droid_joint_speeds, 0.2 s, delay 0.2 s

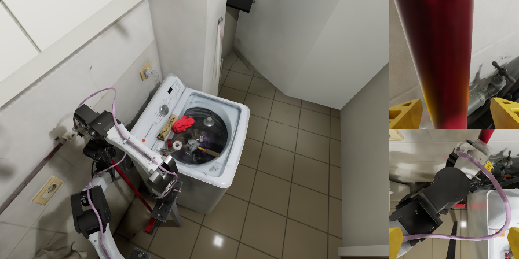R joints -12 78 98 -83 -7 -11, 279 -214 311, 47 2 -88, 1 -100 -2, 94. L joints -48 132 83 26 -11 -6, 434 -269 82, 74 -55 -39, -59 -81 2, 62. Camera -216 -4 1006, 20 -51 -84, -93 -37 0

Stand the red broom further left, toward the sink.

[0.00, 0.00, 0.00, 0.00, 0.00, 0.00, 0.00, 0.00, 0.00, -0.01, 0.00, 0.01, 0.00, 0.35]
